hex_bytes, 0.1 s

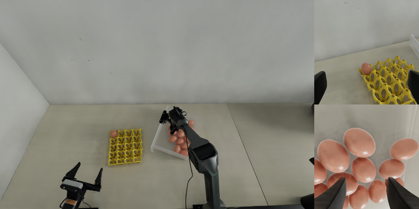R 151 864 532, 19 94 28, 36 -33 87, 47. L -287 753 223, 18 12 98, 97 13 -19, 99. Camera 968, 2 78 63, 100 -3 0

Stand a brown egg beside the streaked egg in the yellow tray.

7EA80F81282A7FD7D587B800800800800800800000
